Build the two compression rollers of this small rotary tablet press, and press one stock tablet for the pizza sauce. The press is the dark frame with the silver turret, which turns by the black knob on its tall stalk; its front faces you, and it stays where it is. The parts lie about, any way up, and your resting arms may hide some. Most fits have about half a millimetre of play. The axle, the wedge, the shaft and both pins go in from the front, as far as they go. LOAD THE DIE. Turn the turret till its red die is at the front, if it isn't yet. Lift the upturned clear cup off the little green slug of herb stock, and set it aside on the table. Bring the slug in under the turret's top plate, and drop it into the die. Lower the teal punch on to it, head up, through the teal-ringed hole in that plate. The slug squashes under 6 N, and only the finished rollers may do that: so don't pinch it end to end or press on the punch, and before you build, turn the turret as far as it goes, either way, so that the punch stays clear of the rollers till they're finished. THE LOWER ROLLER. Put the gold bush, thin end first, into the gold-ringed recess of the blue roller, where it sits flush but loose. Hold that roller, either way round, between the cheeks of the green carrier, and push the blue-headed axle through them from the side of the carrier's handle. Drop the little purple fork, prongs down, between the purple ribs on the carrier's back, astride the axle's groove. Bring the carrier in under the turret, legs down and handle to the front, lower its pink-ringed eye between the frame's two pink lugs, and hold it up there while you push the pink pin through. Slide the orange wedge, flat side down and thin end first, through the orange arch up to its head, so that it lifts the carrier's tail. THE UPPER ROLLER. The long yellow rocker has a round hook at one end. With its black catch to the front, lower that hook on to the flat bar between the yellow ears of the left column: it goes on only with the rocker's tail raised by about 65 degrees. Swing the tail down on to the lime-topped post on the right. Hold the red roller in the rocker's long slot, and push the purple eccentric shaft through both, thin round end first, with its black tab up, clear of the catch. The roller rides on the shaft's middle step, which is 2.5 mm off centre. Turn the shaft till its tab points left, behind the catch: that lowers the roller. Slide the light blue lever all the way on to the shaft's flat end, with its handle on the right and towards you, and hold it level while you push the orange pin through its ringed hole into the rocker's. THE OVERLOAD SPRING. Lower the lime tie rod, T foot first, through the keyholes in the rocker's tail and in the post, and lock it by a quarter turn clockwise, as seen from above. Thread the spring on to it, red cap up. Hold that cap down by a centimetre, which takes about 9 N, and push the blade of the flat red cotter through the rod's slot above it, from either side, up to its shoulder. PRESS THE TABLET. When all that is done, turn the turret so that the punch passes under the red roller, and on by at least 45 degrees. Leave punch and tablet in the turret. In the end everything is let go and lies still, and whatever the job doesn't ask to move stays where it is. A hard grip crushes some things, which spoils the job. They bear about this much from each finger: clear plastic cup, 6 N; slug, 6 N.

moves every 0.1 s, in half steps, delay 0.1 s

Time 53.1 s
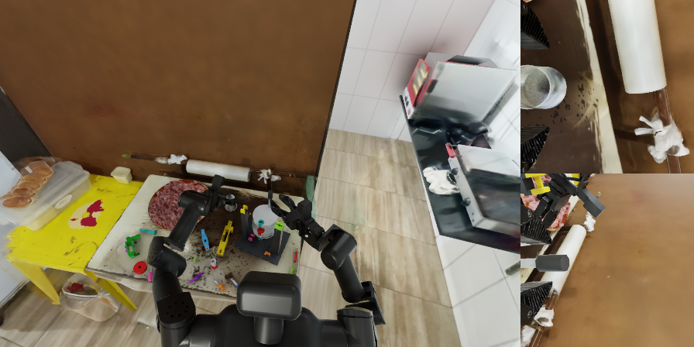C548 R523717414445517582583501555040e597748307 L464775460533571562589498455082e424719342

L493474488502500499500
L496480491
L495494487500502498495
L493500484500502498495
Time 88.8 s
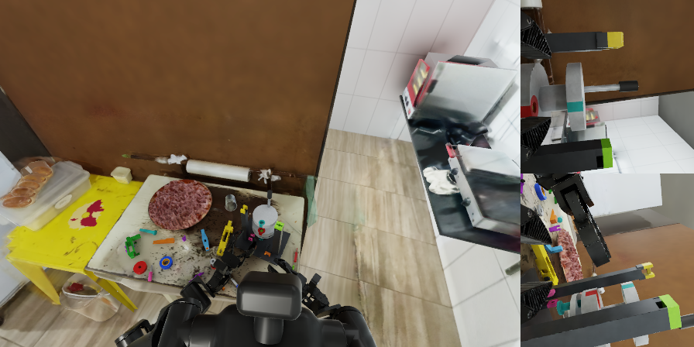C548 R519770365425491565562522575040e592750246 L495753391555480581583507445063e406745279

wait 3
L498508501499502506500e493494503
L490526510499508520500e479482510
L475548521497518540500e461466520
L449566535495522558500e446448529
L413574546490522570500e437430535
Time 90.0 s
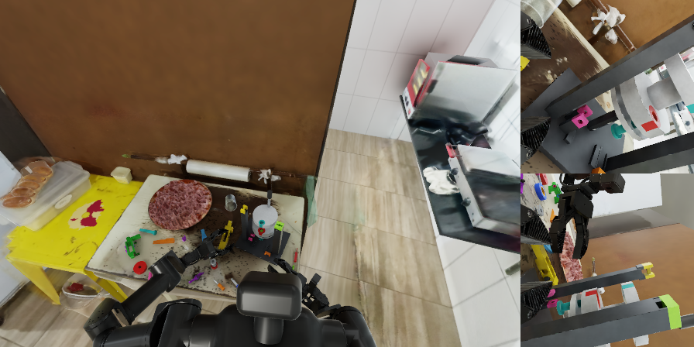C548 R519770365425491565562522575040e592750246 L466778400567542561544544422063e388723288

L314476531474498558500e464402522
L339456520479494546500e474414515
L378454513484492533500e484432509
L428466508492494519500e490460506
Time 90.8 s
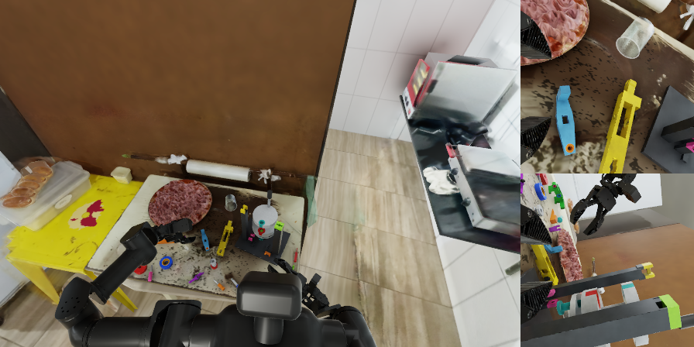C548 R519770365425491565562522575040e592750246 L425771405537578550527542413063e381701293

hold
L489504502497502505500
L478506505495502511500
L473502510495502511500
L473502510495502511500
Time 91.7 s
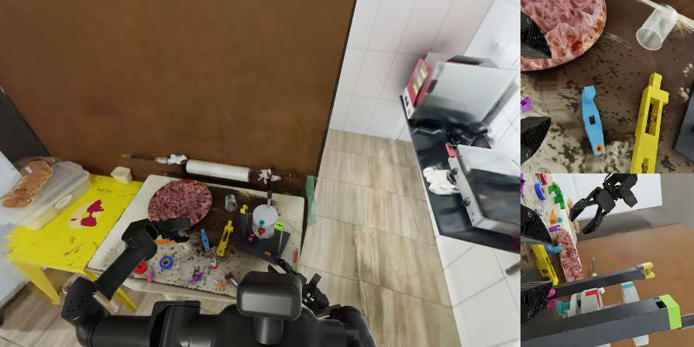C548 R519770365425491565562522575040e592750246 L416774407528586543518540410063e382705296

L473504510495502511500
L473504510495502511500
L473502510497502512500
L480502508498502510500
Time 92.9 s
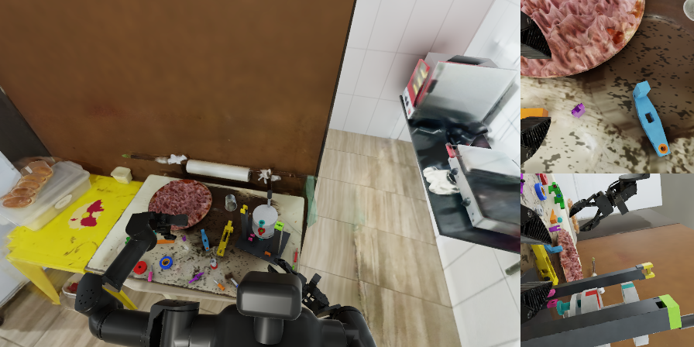C548 R519770365425491565562522575040e592750246 L400777410507594533503533406063e386710303

L475506511495504511500
L471506510495502513500
L473504508495502513500
L482502508496504509500
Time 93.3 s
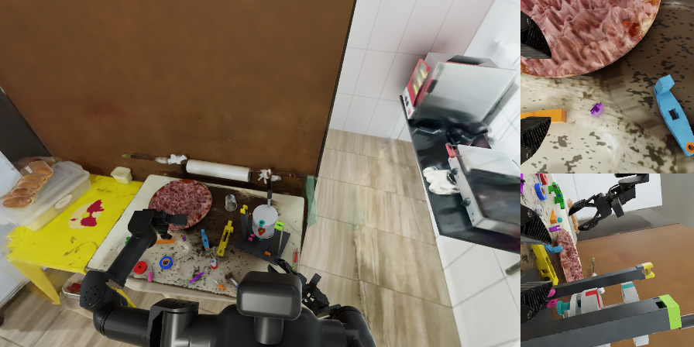C548 R519770365425491565562522575040e592750246 L394779411499596529498529404063e387711307

L480504508496504507500
L475504509495502511500
L472504508495502513500
L475504509495504511500
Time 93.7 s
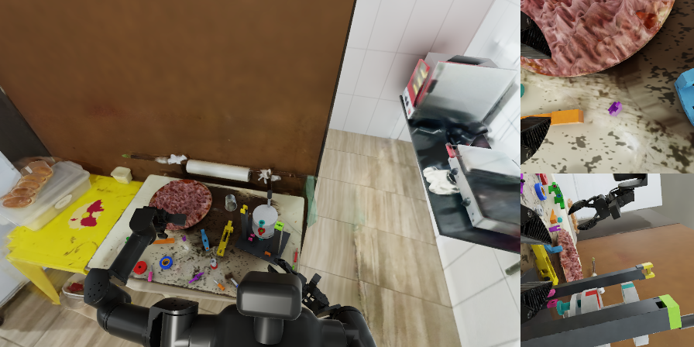C548 R519770365425491565562522575040e592750246 L389780412492596526494525403063e389712309

L472506508495504511500
L480504508498502510500
L480504506496502509500
L478504507495504511500
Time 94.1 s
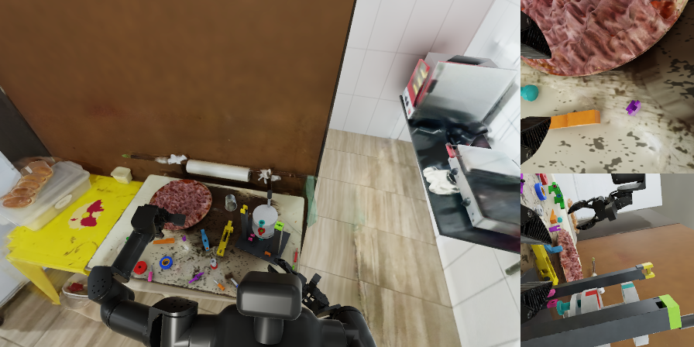C548 R519770365425491565562522575040e592750246 L384781413485596523490522403063e390713312

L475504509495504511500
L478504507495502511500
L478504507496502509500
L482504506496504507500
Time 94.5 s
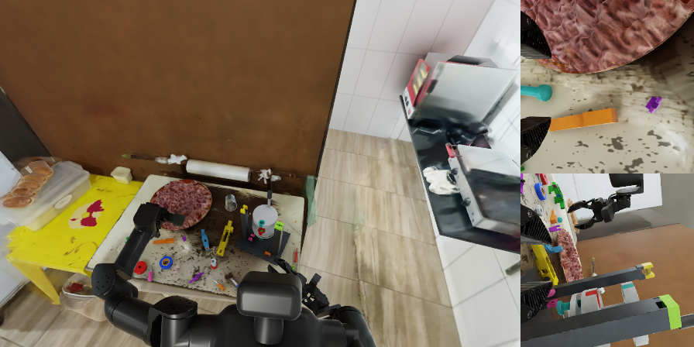C548 R519770365425491565562522575040e592750246 L379782414477595520486517403063e392713315

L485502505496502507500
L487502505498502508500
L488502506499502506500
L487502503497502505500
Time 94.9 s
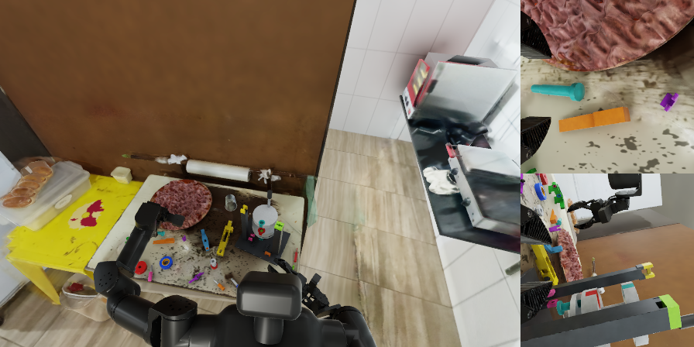C548 R519770365425491565562522575040e592750246 L376783415472594519484514402063e393713317

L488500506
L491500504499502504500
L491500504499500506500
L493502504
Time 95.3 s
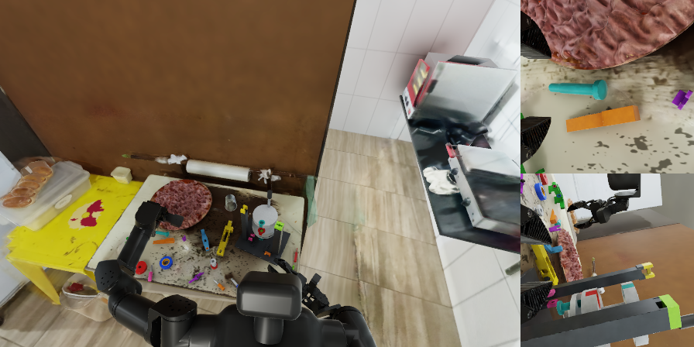C548 R519770365425491565562522575040e592750246 L373783415469594517482512402063e394713319

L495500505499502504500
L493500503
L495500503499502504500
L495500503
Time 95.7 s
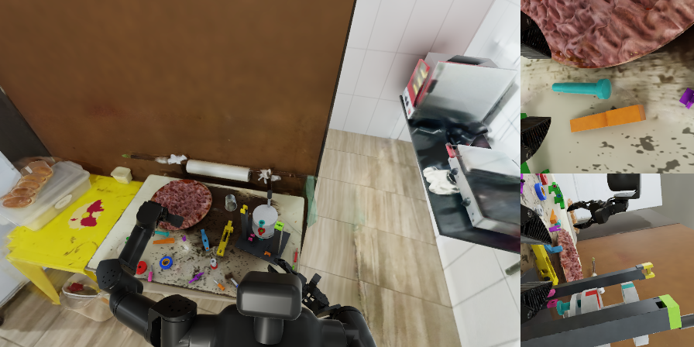C548 R519770365425491565562522575040e592750246 L371783416467593517482511402063e395713320

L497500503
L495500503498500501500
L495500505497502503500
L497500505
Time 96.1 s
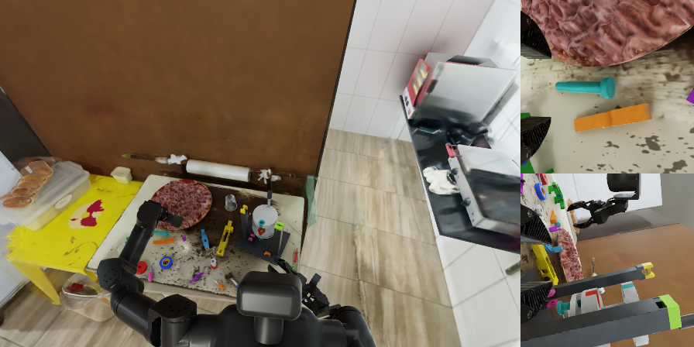C548 R519770365425491565562522575040e592750246 L370784416465592516481509402063e395713320

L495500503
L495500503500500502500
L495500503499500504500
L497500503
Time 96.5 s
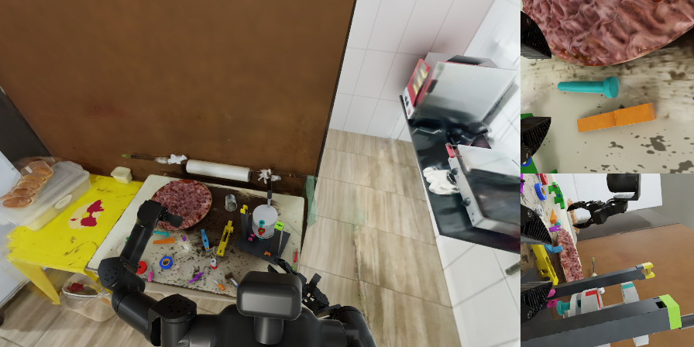C548 R519770365425491565562522575040e592750246 L369784416464592515480508402063e396713321

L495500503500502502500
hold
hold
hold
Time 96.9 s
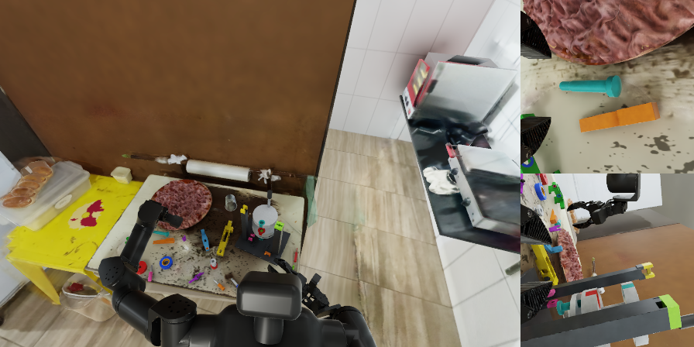C548 R519770365425491565562522575040e592750246 L368784416463592515480508402063e397713322

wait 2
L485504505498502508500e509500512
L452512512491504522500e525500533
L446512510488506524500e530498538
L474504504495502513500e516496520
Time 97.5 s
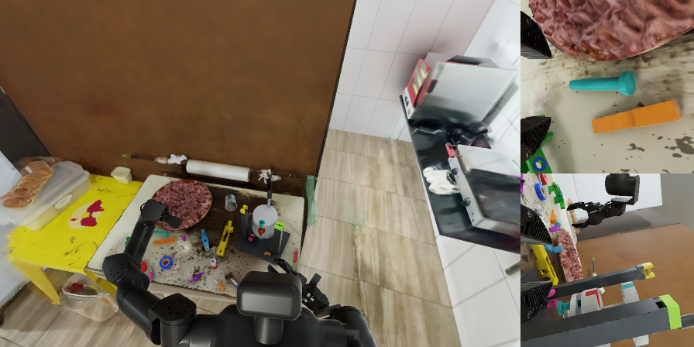C548 R519770365425491565562522575040e592750246 L363786418454588513476502403063e399713325

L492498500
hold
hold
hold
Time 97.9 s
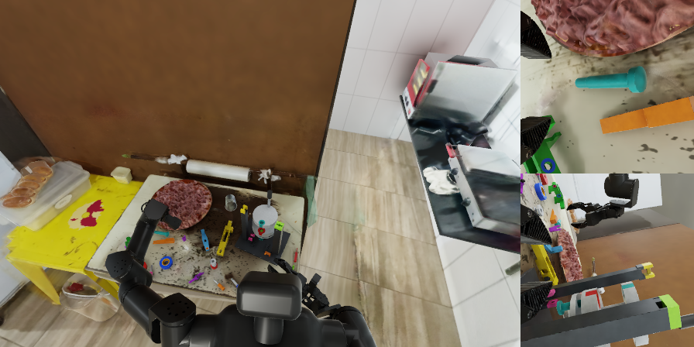C548 R519770365425491565562522575040e592750246 L361786418451586512476500403063e400713327

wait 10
L519500496496500489500e501498502
L568500489493498470500e501496504
L603492489491496457500e503496505
L589488496494500466500e503496505
L541492499498502483500e503498505
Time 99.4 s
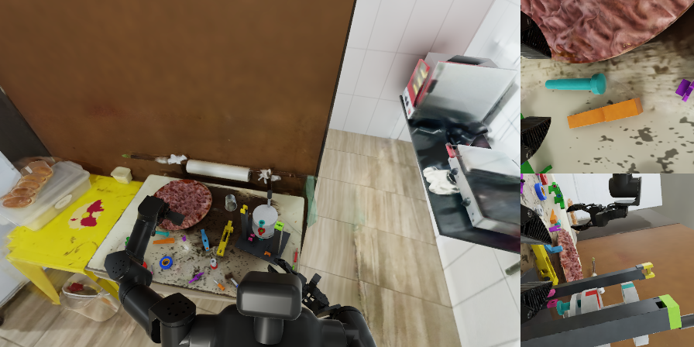C548 R519770365425491565562522575040e592750246 L374785416470595506478500402063e400712328

L510498500
hold
L500504498
L500504498
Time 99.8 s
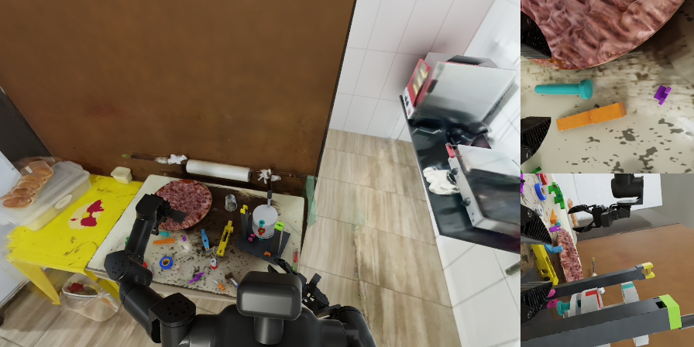C548 R519770365425491565562522575040e592750246 L378784416475597506478501403063e400712328

L502504499
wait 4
L498506500500500500495
L498510500500500500495
L499510498498500501495
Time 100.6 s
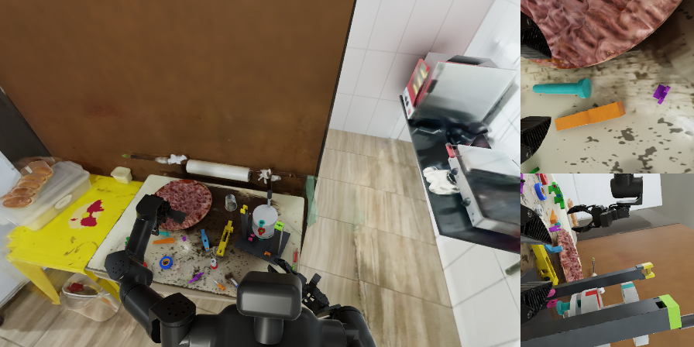C548 R519770365425491565562522575040e592750246 L378785416475597506477500403062e401712328

L499510498498500501495
L498508500500500500495
L498504501502500500495
L498506500500500500495
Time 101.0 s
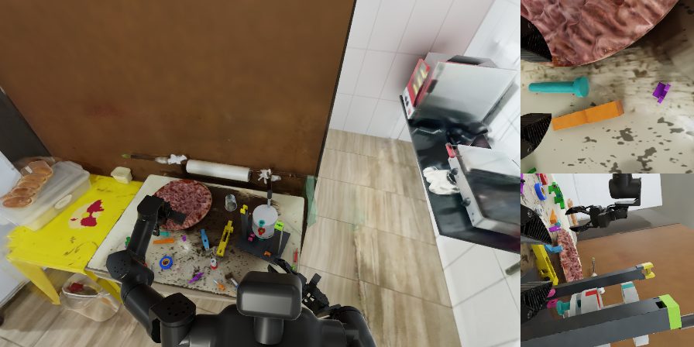C548 R519770365425491565562522575040e592750246 L378787416475597505477500403055e401713328

L496506499500498500495
L496506501500498500495
L498504501500500500495
L498504501500500500495
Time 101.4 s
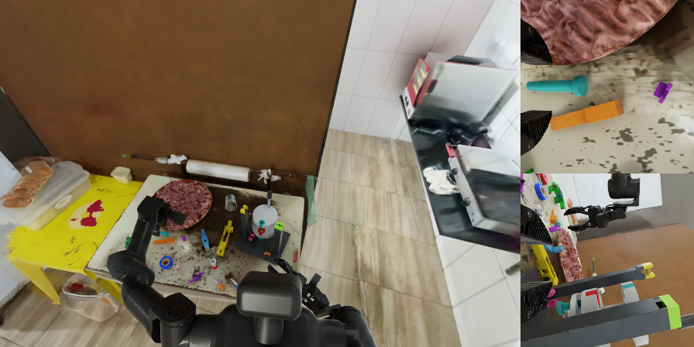C548 R519770365425491565562522575040e592750246 L377788415475597505478499402049e402713329

L500502502500500500495
L500504502500500500495
L500504502502500500495
L498504501502500500495
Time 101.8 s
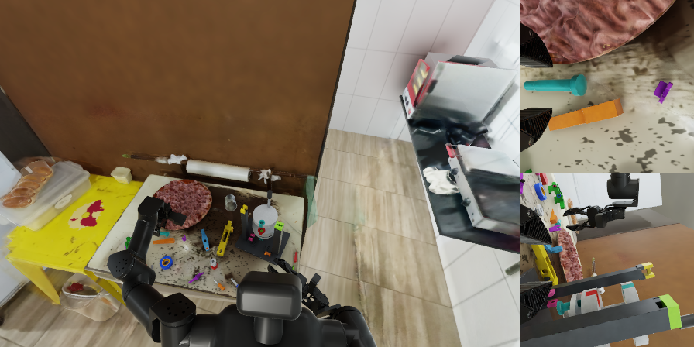C548 R519770365425491565562522575040e592750246 L377789415475597505478499402043e402713329

L496504499500500500495
L496504499500500500495
L498500501500500500495
L500500502500500500495
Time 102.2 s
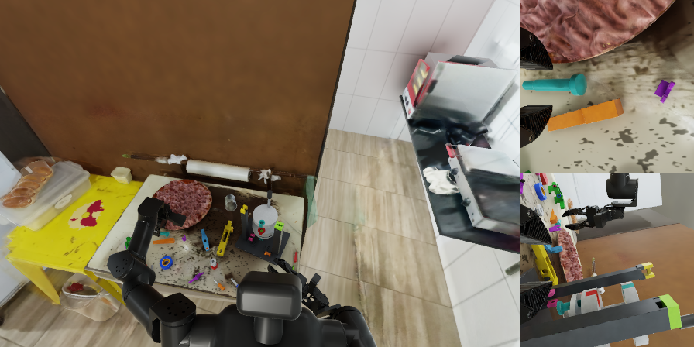C548 R519770365425491565562522575040e592750246 L377790415475597505478499402038e402713329

L500498502500500500495
L500498502500500500495
L500498502500500500495
L500500500500500500495
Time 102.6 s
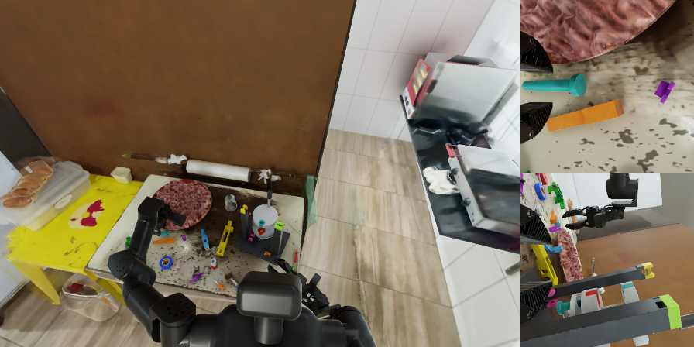C548 R519770365425491565562522575040e592750246 L377790415475597505478499402032e402713329

L500500500500500500495
L500500500500500500495
L500500500500500500495
hold
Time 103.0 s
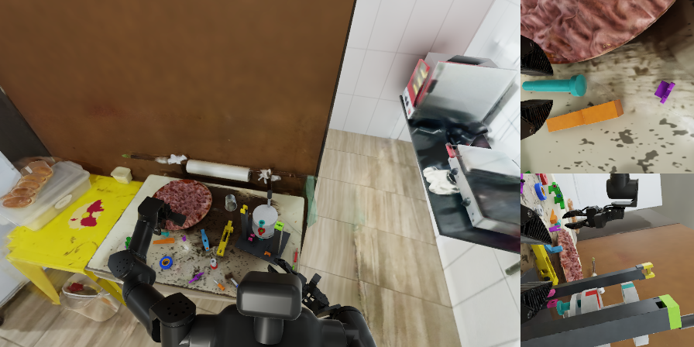C548 R519770365425491565562522575040e592750246 L377790415475597505478499402026e403713329

hold
hold
hold
L498506500
L498510500
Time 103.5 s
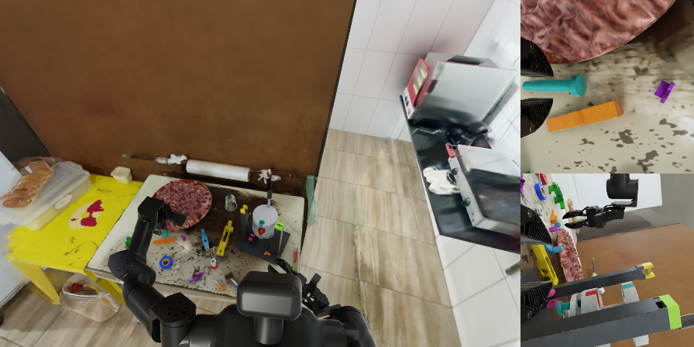C548 R519770365425491565562522575040e592750246 L377790415475597505478499402023e403713329

L498512500
L500512500
L500512500
L500510502
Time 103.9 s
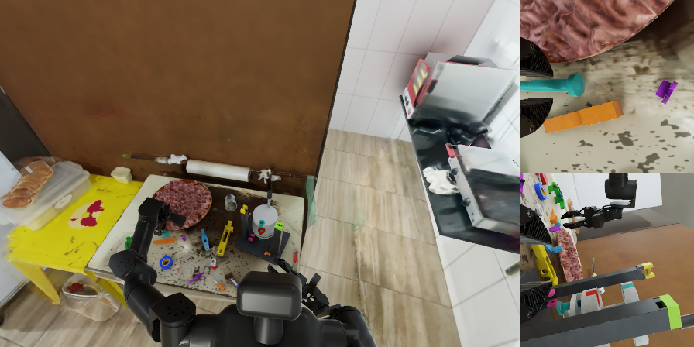C548 R519770365425491565562522575040e592750246 L376792415475597505478499402023e403714330

L500506500
L500504502
L498506501
L498506500
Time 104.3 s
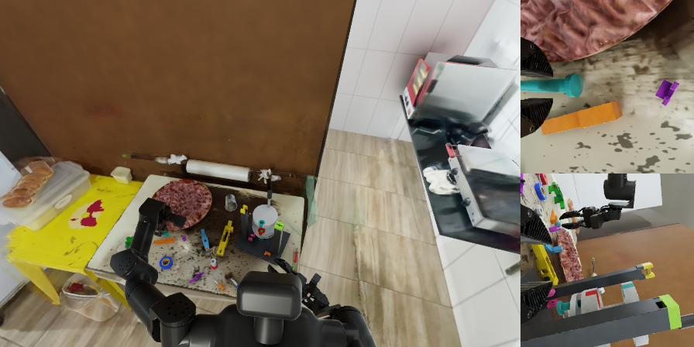C548 R519770365425491565562522575040e592750246 L376794416475597505478499402023e404714330

L500506500
L500506500
L500508500
L500508500
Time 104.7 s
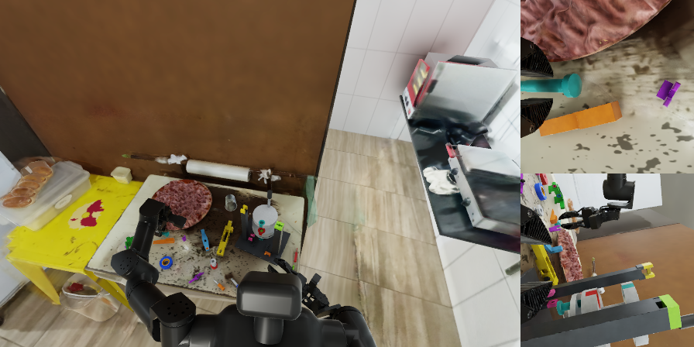C548 R519770365425491565562522575040e592750246 L376795416475597505478499402023e405714331

L500506500
L500504500
L498504500
L500506502
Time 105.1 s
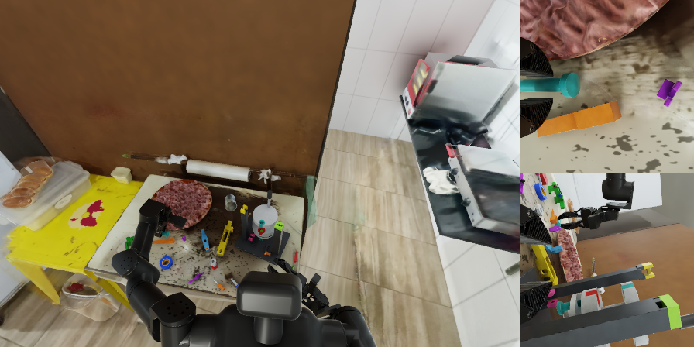C548 R519770365425491565562522575040e592750246 L376796416475597505478499402023e405715331

L500506500
L502504500
L500502500500500500477
L500502500500500500477
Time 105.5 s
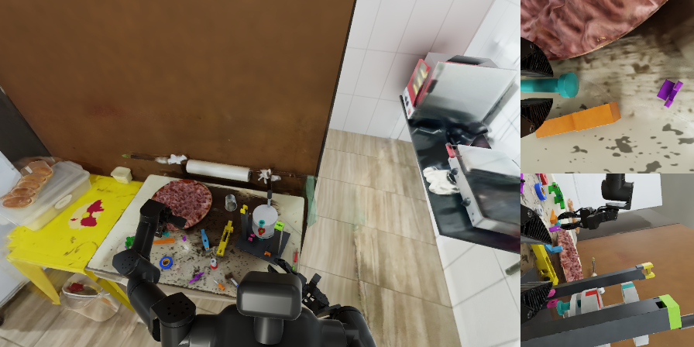C548 R519770365425491565562522575040e592750246 L376797416475597505478499403019e405715332

L500502500500500500485
L500502500500500500485
L500502500500500500485
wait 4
L500490500
L500478500
L500468500
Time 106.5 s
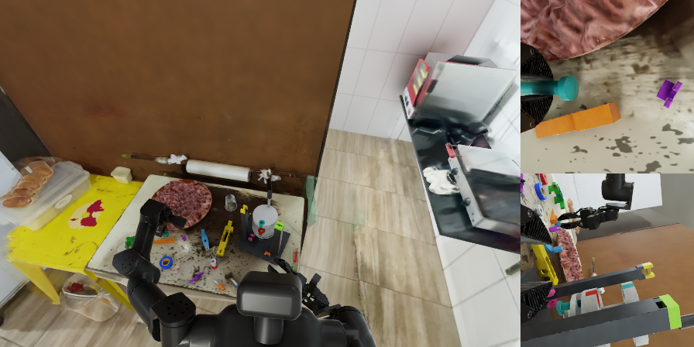C548 R519770365425491565562522575040e592750246 L376796416475597505477499403016e405714331

L498468501
L498470501
L498468501
L498464501
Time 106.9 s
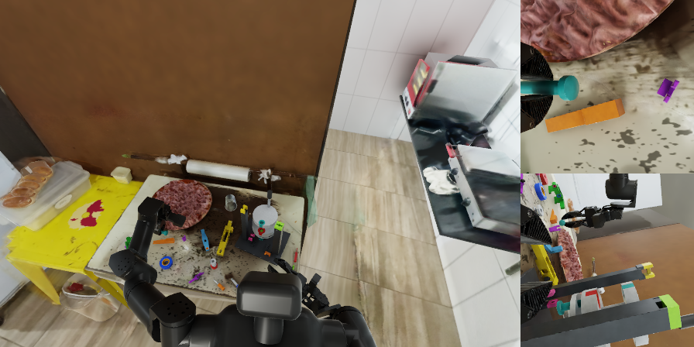C548 R519770365425491565562522575040e592750246 L376791415475597504477498403016e403713330

L499466504
L499478504
L499488504
L498494501
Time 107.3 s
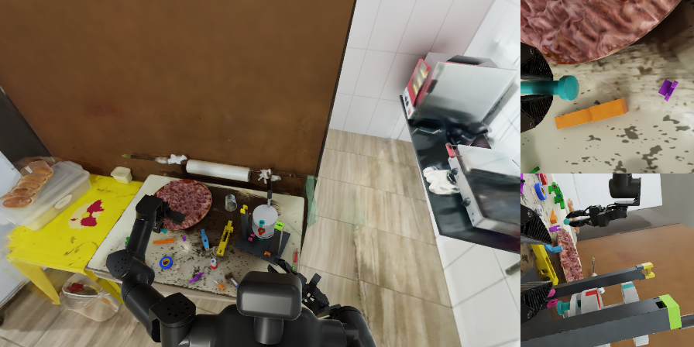C548 R519770365425491565562522575040e592750246 L376787415475597505477499403016e402712329

L498494501
L498494501
L498494501
L500494502
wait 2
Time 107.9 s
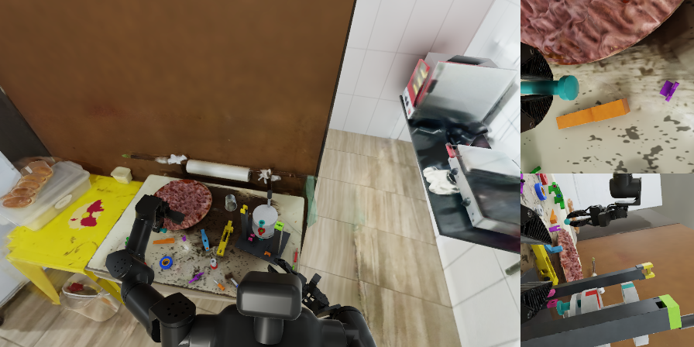C548 R519770365425491565562522575040e592750246 L376786416475597505478499403016e402712329

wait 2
L506500501502500499490e499502498
L521498507506498493490e496504493
L544500512507498485490e493508488
L566494517514498476490e490510483
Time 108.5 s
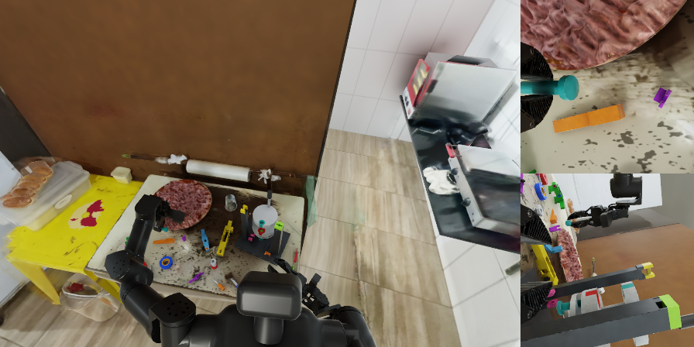C548 R519770365425491565562522575040e592750246 L379785417479597507479503402016e401712328

L584486517517496471490e484512474
L598478512516494467490e481514469
L613468508515496460490e481514467
L619456499514496458490e478512462
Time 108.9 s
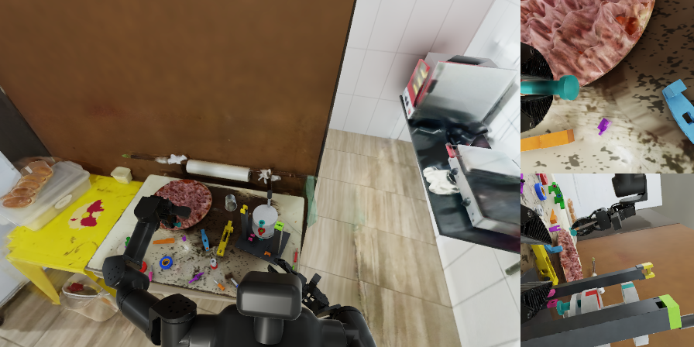C548 R519770365425491565562522575040e592750246 L398781421501598518485518403016e398714323

L622446485512496458490e477510458
L628438470508498457490e475508455
L628436452504498458490e475504455
L625434437499500461490e477500456
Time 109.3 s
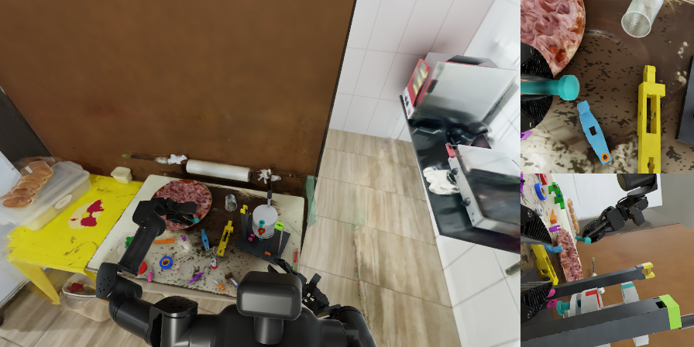C548 R519770365425491565562522575040e592750246 L423768417531591526497528404016e393716315

L623438420492506463490e479498458
L617444410489508467490e480494463
L607452402486508472490e482492463
L594460394484510480490e483492467
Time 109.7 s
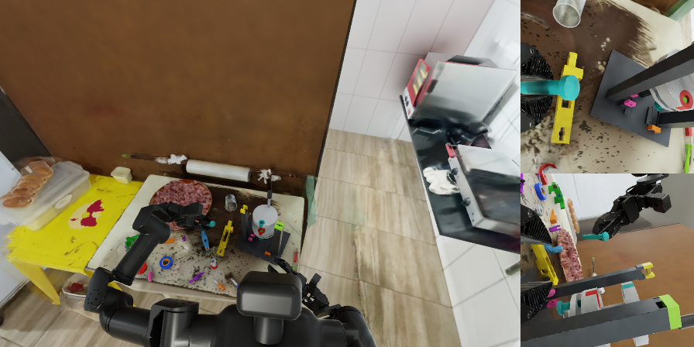C548 R519770365425491565562522575040e592750246 L449755401555581520501523403016e389715307

L582468396483510484490e486492472
L570478403484510488490e489490477
L554486418487508493490e490492481
L537492437489506495490e493494486
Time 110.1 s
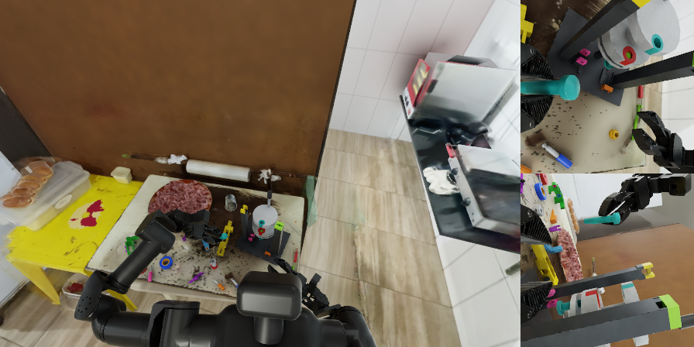C548 R519770365425491565562522575040e592750246 L465748381565576506497511401016e386713302

L521496462492504498490e496496493
L507500485e499498498
L501502496
hold
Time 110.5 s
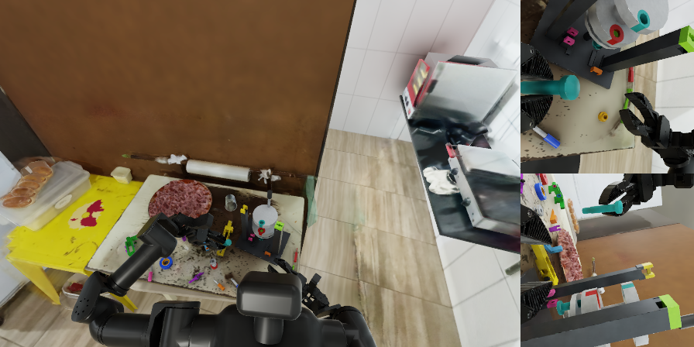C548 R519770365425491565562522575040e593750246 L468747374566575502494507400016e385712300

hold
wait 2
R476480505500488490512
R453460508501478478512
R446440512506474475509
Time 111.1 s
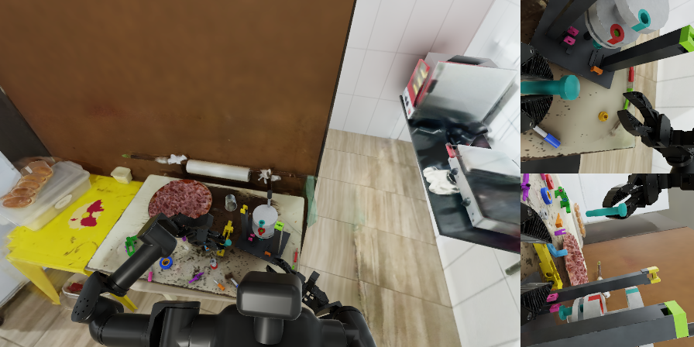C548 R516769365421496561559520578045e595750249 L468747374566575502494507400016e385712300

R444440512506474475500
R444442512506474475500
R442440511506472475500
R442440511506472475500
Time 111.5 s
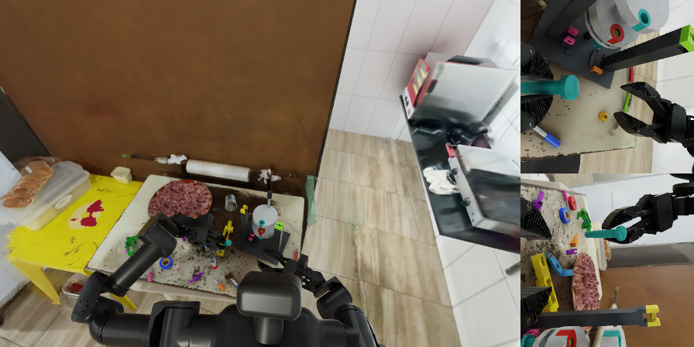C548 R505759367412511545546509588051e603751263 L468748374566575502494507400016e385712300

R443436514506474475500
R443438514506474475500
R442436513508472475500
R440436513508472475500
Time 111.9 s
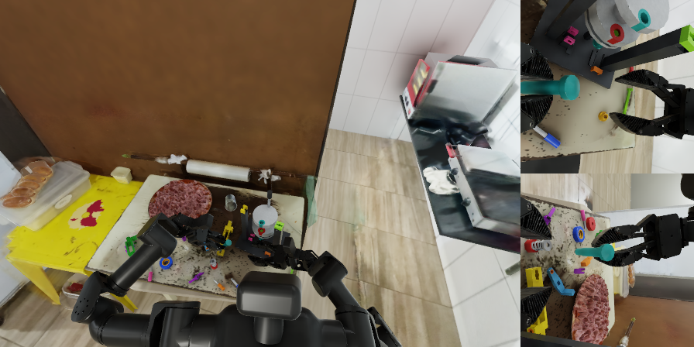C548 R494750370408528529530500595051e603750288 L468748374566575502494507400016e385712300

R442436513506474475500
R442438513506474475500
R442440513506474475500
R463462508504484484500
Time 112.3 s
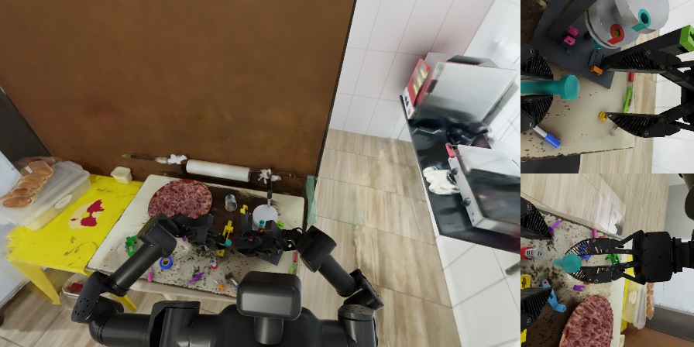C548 R483739372411545512511494599051e597743315 L468748374566575502494507400016e385712300

R487482505503494495500
hold
hold
hold
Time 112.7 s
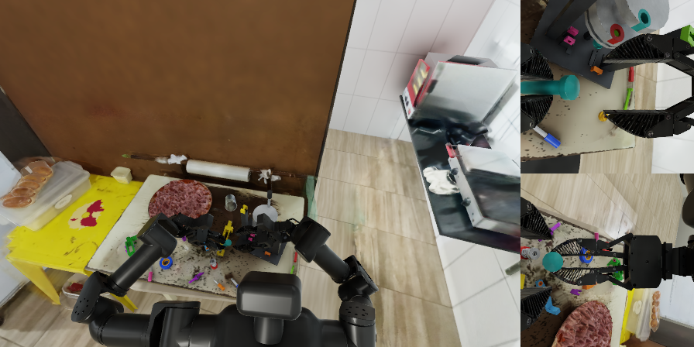C548 R480735373413549509506492600051e593737325 L468748374566575502494507400016e385712300

hold
R486508499500500498493
R473514500499500496493
R476512498499500498494
R481508502
R483508502
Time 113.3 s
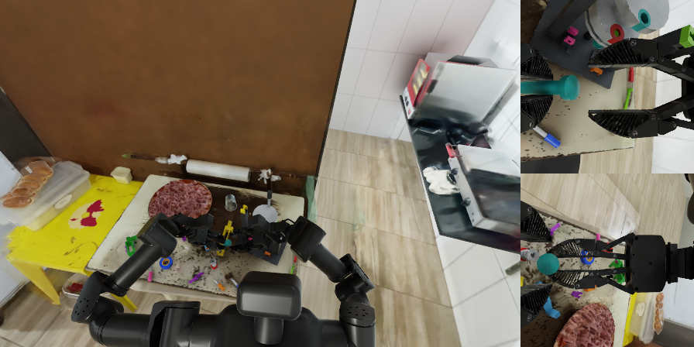C548 R476738372414550509506493600045e590737326 L468748374566575502494507400016e385712300

R482508500
R487504501
R489504502
R487504501e498494508
